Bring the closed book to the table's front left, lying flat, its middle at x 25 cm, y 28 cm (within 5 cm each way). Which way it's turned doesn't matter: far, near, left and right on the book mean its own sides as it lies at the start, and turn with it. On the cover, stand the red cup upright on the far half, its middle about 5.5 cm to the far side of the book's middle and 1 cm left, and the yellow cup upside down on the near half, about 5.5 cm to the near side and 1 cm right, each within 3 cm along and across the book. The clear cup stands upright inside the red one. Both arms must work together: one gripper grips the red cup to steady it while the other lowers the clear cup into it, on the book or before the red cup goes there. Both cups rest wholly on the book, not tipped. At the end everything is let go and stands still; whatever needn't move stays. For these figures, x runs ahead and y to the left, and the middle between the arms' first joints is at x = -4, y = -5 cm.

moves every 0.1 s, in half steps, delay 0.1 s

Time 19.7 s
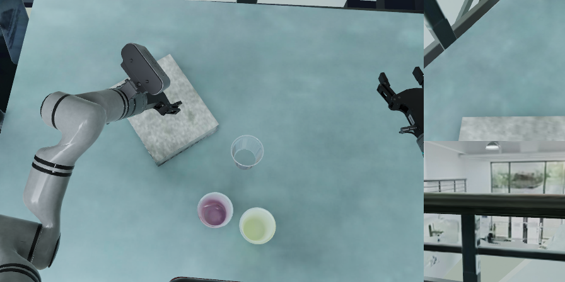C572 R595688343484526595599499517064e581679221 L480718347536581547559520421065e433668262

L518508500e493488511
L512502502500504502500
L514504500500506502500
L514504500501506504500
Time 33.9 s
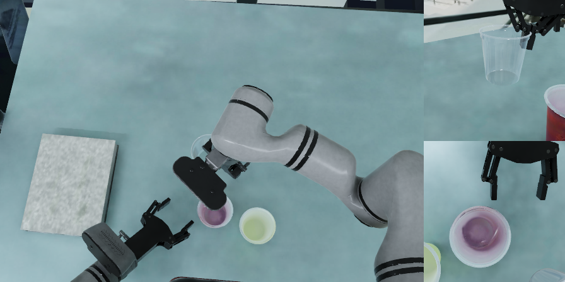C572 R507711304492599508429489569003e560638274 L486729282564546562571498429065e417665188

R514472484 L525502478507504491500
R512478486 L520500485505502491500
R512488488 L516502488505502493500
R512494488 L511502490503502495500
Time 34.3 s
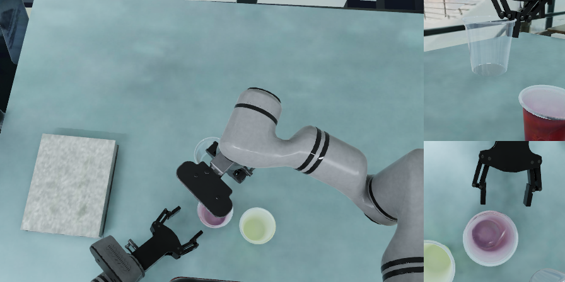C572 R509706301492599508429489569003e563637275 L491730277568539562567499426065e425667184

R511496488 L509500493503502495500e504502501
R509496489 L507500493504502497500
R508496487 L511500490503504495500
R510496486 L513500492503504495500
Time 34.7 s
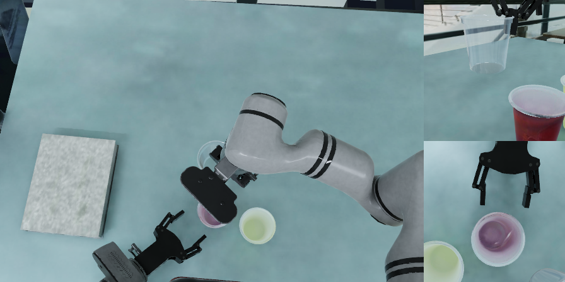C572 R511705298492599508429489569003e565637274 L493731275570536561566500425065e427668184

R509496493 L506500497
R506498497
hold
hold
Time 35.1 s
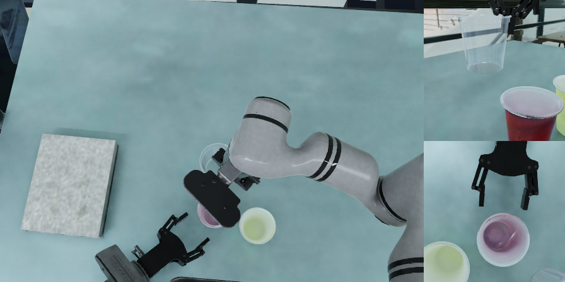C572 R512704297492599508429489569003e566637274 L495731274572535561565500424065e429669184

hold
R502502484 L509508509
R500502468 L520518515
R497504452 L530520526
R497504446 L534518528
R497504464 L525510519
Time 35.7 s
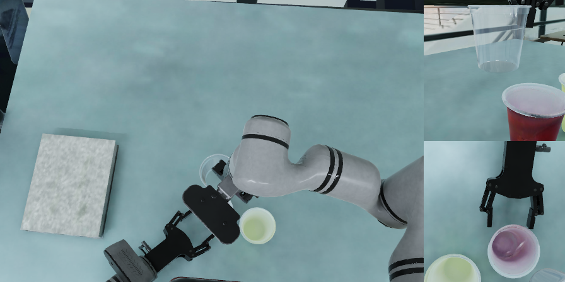C572 R512704290492599508430488570003e567639274 L498734277571535561565499424065e431671187

R498504470 L518504514e491510519
R498504468 L516504514e485508520
R498504468 L514504512
R498504474 L509506509
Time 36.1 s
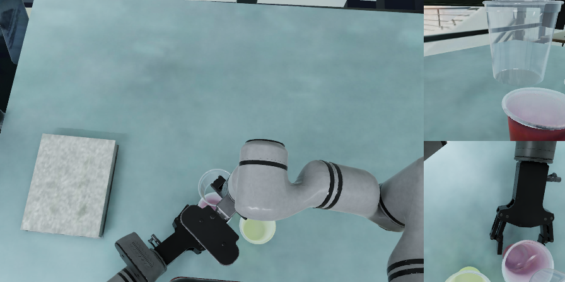C572 R511705284492599508429488570003e567641273 L502735280571534561565499424065e431673191

R500502484 L507502507
R500502488 L509502507
R498502486 L511502509
R498502482 L511502509e486506518
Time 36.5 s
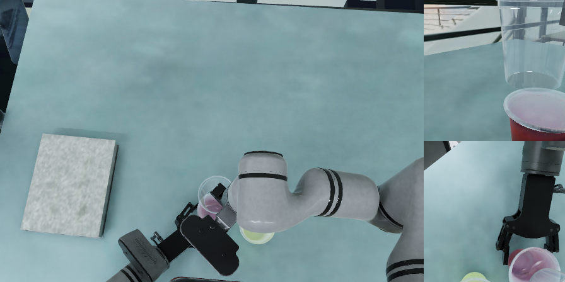C572 R511705280492599508429489570003e566642273 L504736282571534561565499424065e431674193

R500502482 L511502509e482504519
R500502482 L507504507
R498502488e501490504 L505504505
R499502492e501488504 L502502502502500502474
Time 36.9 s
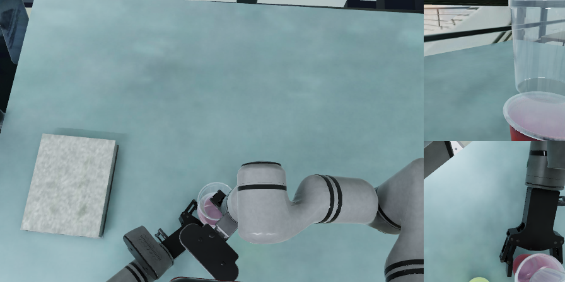C572 R511705277492599508429489570003e566642273 L506736283571534561565499424065e430675195

L502500502502500500474
L500502500500500500484e493500505
L498502500500500500484e491500505
L500502500500502500484
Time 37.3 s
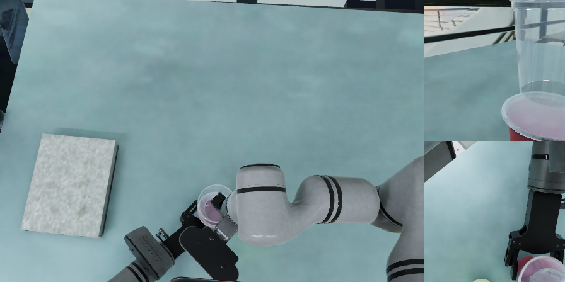C572 R511705277492599507429489570003e567641273 L506736283571534561565500424056e430675195

hold
hold
hold
hold
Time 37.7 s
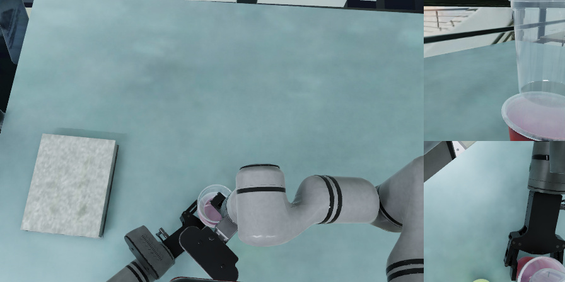C572 R511705277492599508429489570003e566641273 L506736283572534561565500424056e429675195

hold
hold
hold
R500514500
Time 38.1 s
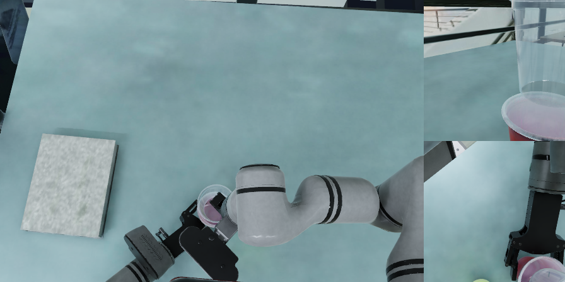C572 R511705277492599508429489570003e567641273 L506736283572534561565500424056e429675196

R498528500
R498534500
R498532498
R498532498
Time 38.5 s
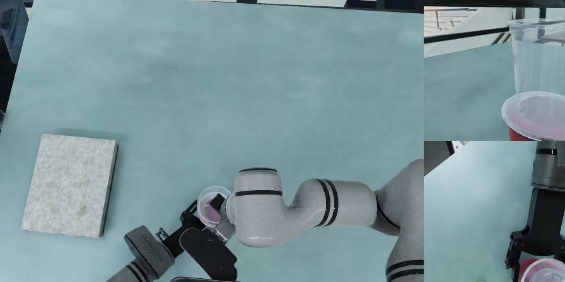C572 R511710277492599508429489569003e567643272 L506736283572534561565500424056e429675196

R498530498
R500530498 Le487498506
R500528498 Le485498506
R500518498500500500517
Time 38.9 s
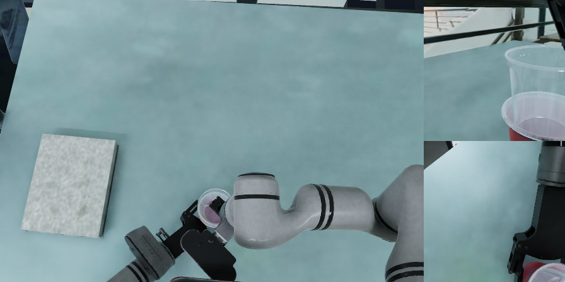C572 R511717277492599508429489569003e568646270 L506736283572534561565500424056e428675196

R498506500500500500517
R498502500500500500513
hold
hold
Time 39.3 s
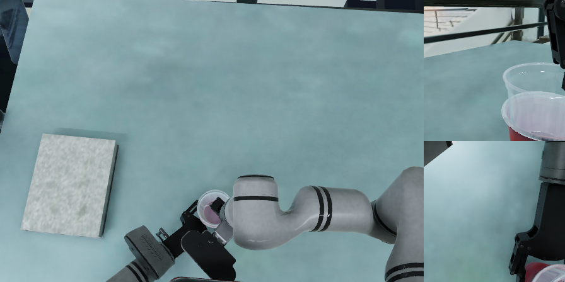C572 R511718277492599508429489570018e568647270 L506736283572534561565500424056e427675197

hold
hold
R502482498
R503464495
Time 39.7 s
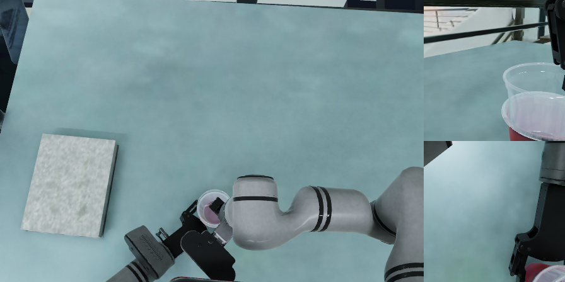C572 R510717277492599508429489569019e568647270 L506736283572534561565500424056e427675197

R510448501
R515440504498500498500
R531456518495500493500 L486486504500498500490
R545474532492500489500 L475472510
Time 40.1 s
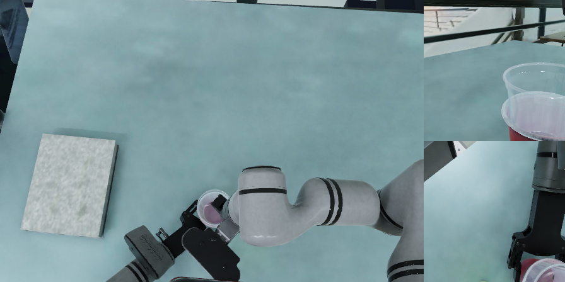C572 R512707277492600506429490569019e568642272 L506736284572534561565500424056e426675197

R552498539490502487500 L465456513500496500490
R550516538488504486500 L461450513
R547532532488504486505 L458452514502496500490
R541538531488502488505 L454456515
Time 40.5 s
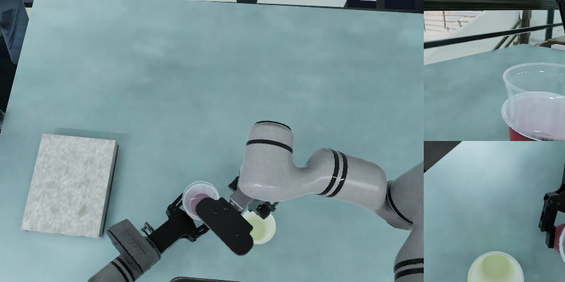C572 R522708284502600498428502570019e569639273 L498728286570534563567500426056e418671196

R532536526490502489505 L448462517500496500490e454472502
R525532519493502491500 L442470520500496500490
R511518509 L442476522502496500490
R502504502 L444482522502496500490
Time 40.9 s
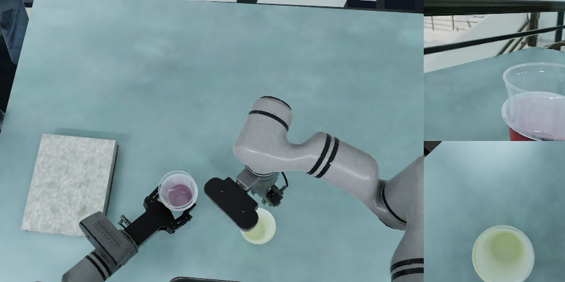C572 R528715289509599492430512570025e568639273 L486722290567535566570500429056e409666196

L444486522
L442492522500498498490
L442492522502496498490
L444490522
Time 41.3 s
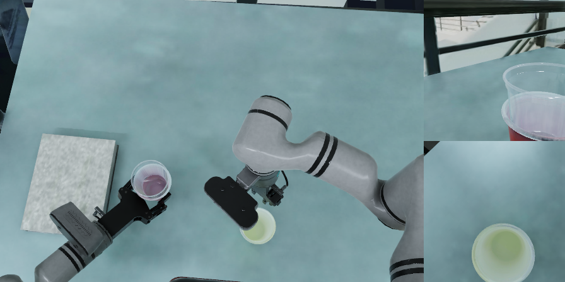C572 R528715289509599492430512570025e568639273 L473720295565535568572500431056e405663198

L444492522502498498490
L442492522500496498490
L444490522
L444490522502498500490e495500509
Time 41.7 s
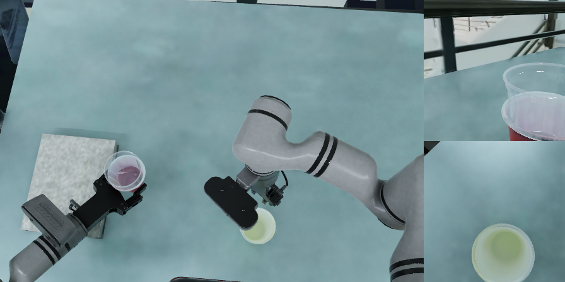C572 R528715289509599492430512570025e567639273 L459720300562535570575500434056e402661200

L445490524502498500490e497502508
L448494519502498498490
L446492522502498498490
L445490524502498498490
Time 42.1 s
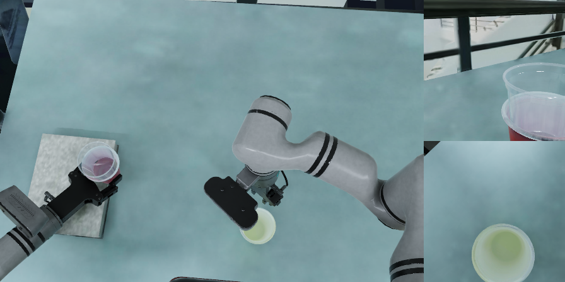C572 R528715289509599492430512570025e567639273 L447720305560535572577500436056e401661202

L445490524502498498490
L447490524502498500490
L449492523502498500490
L454494520
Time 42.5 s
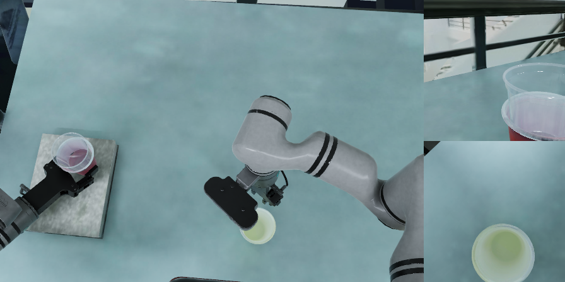C572 R528715289509599492430512570025e567639273 L434720309558535574579500438056e398660207

L472496514502500498490
L483502510
L487510508
L489510510
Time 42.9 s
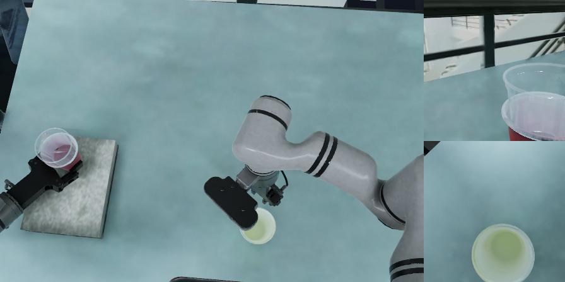C572 R528715289509599492430512570025e567639273 L426721312557536574579501439056e397660212

L495504509
L501500506e510512511
L505502505e511514507
L508510501
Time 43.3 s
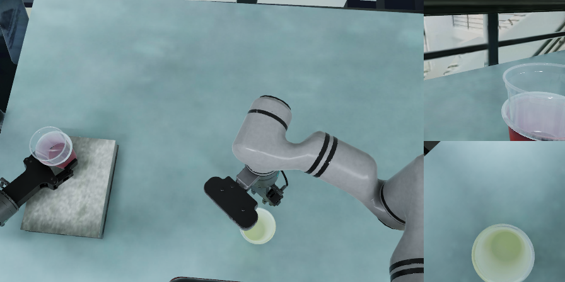C572 R528715289509599492430512570025e567639273 L423724313557535574579501439056e398662216

L508510501
L510508501
L510504501
L508502499
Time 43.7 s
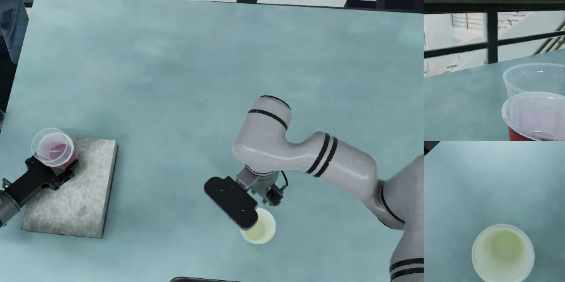C572 R528715289509599492430512570025e567639273 L423726314557535574579501439056e399664218

L508502497
L508502497
L506502497
L506502497
L506502497
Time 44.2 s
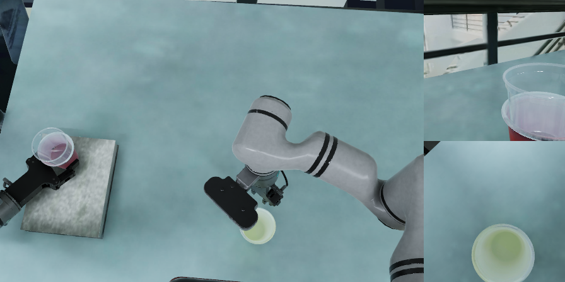C572 R528715289509599492430512570025e567639273 L424726314557534575579500439056e400664219

L506502497
L504502497
hold
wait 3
R486504486 L500502500500498500514
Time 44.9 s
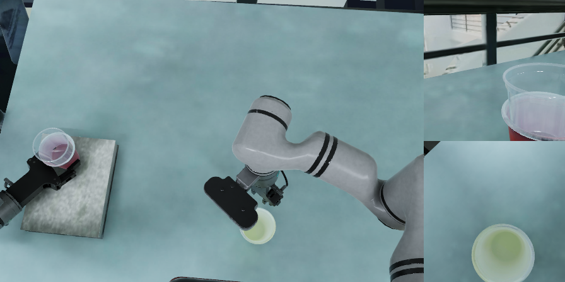C572 R528715289509599492430512570025e567639273 L424726314558534574579500439056e400665219

R472508472 L500502500500498500508
R464516461 L498500498500498500506
R464522459 L494494503
R477534469498498500495 L484490488
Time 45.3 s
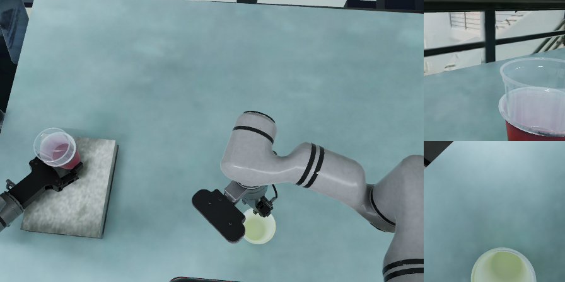C572 R523717283509599492430512571025e565642273 L425727313558535574579500439063e400665218

R490542483500498502495 L476488473
R501544494500500500493 L466474462
R501540496 L466462462
R502524498 L477472477
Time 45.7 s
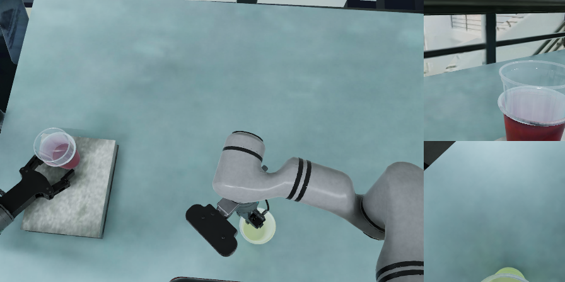C572 R521725280509599491429512570018e563646271 L421724308558534574579500439063e398662214

R502510498500500500483 L481474482
R500504502500500500483 L486468484
R500502502500500502493 L482468484
L486476488
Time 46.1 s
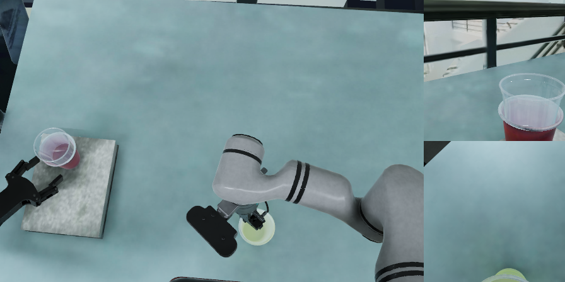C572 R521727279509599491429513570003e563647271 L417718304557534574579500439063e396659209

L488478489
L491482491
L493484493
L493484493
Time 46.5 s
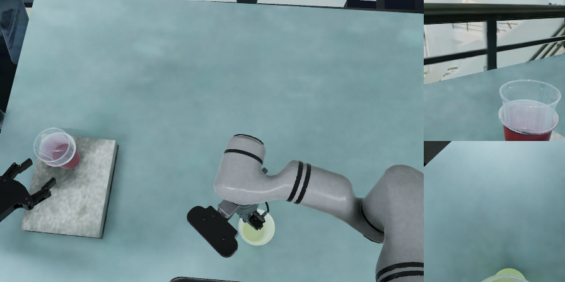C572 R521727279508599491429512570003e563647271 L415715301557534574579500439063e395656207

L493484493
L493484495
L495488497
L496492499
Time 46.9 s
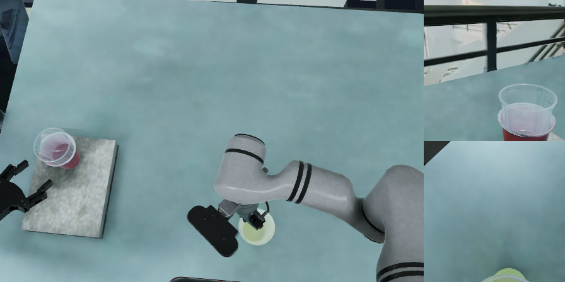C572 R521727279508599491429512570003e564647271 L414713300557534574579500439063e394655205

L498494500
L498494502
L498496502
L498496502
L500496500
R500480500501500506498 L504484499500506500500
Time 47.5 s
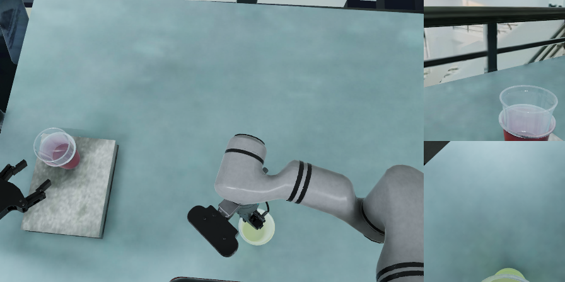C572 R521727279508599491429512570003e564647270 L414712300557534575579500439063e394654205

R498460500502500514498 L508474497500510498500
R492450501502500526498 L514460498502518498500
R488450502501500534498 L518452498504522497500
R482462502501502538498 L522448497504522497500
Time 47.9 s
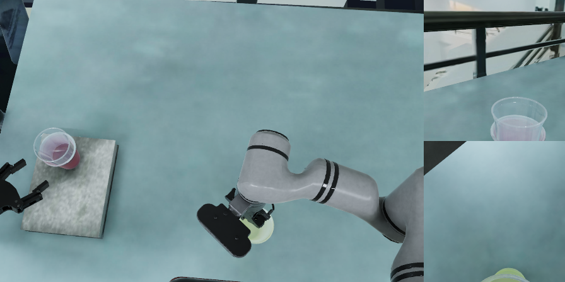C572 R518718280490599493428498569003e574647268 L416705299565533568572499431063e391651208

R478474503501502538498 L524450497501522496500
R476480501501502538498 L529454494501524496500
R474478502501502538498 L533456493503526495500
R474478502501502538498 L539464491503528495500
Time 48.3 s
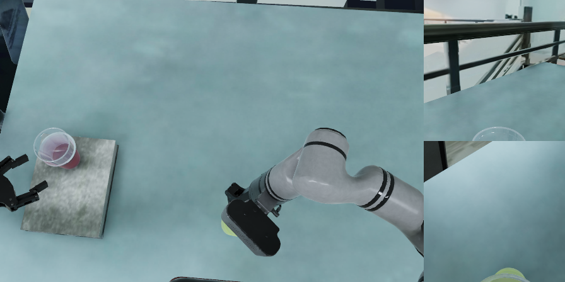C572 R513713281466594495430479569003e586651262 L421696297575530559562498422063e388647213

R474478502501502538498 L543468490503528495500
R474478500501502538498 L549476487502528498500
R474478500500502540498 L550482485502528498500
R472478502500502540498 L552490485501526496500
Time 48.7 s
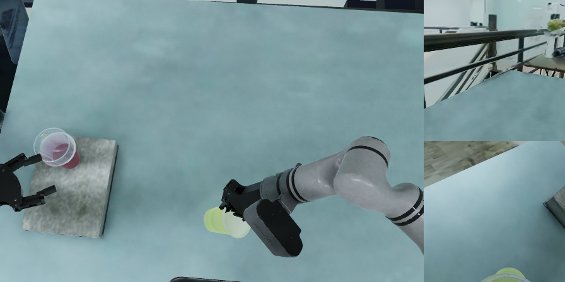C572 R508709282442581497439458567003e593658252 L429690294586527544546498411063e387646220

R470478502499502538498 L552496485501524496500e510518531
R468476500500502540498 L554502484501524496500
R468474500500502540498 L556506484503522495500
R470474500498502541498 L556506484503522495500
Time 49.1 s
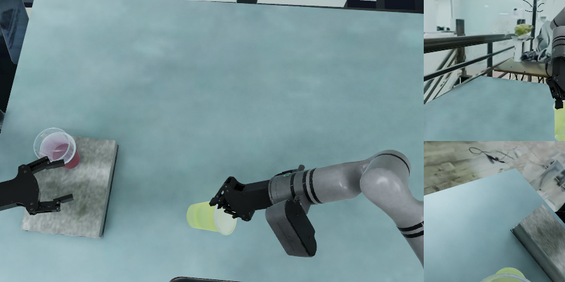C572 R502704283422562499453442566003e594665241 L439690291593524529531498405063e388649226

R468472500498502541498 L554506482501524496500
R468472502498502541498 L554506484502522498500
R466472503500500542498 L554506484502522498500
R468472500500500542498 L554508482501522496500
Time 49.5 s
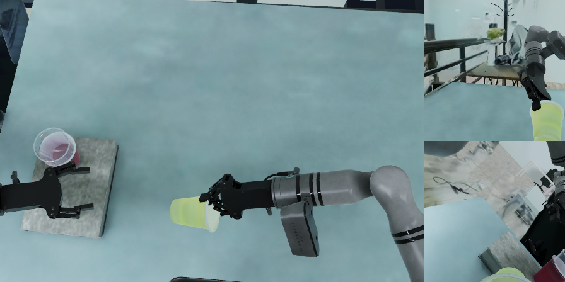C572 R497700284407538500471430565003e590672235 L449691287596521515516498401063e391651232

R469472498499500538498 L552506485501522496500
R477478497497500525498 L535504489502514498500
R482480499497500523498 L527502492502512498500
R484480500501500524498 L529504490500512498500
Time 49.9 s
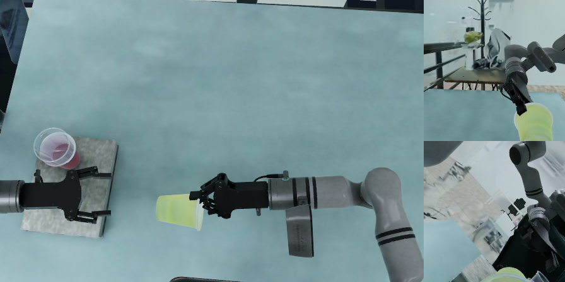C572 R493696285401517501488425565003e583676233 L457692285598519504504499400063e393654237

R482482499499498522498 L529504492500512498500
R484480500500498518498e490498514 L525504492502510500500
R488484500500498512498e499496510 L518502496502506500500
R492490503499500510498 L514502496500506500500
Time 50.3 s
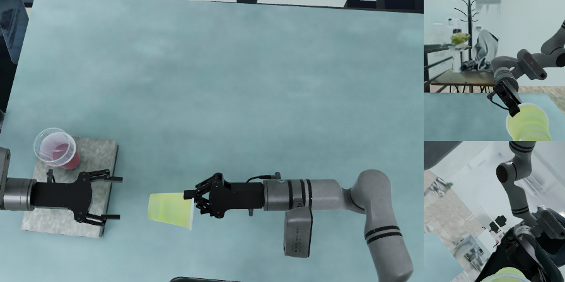C572 R490693285400503500498423564003e579677235 L462692283598518498498500400063e395655240

R492490503500500512498 L516504496500506500500
R488484500500498514498 L517502494500508498500
R488482500500498514498 L517504494500508498500
R490486499500500512498 L516502496500506500500
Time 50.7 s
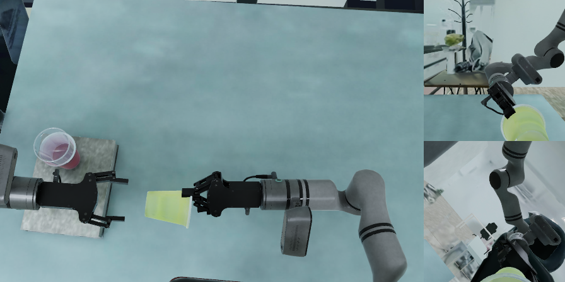C572 R489693285400496500503423564003e577676236 L464693282598517494494500400063e396655241

R492490499501500508498 L510502497
R496492499e507496505 L506502499
R498492498e509496505 L504502499
R502494502
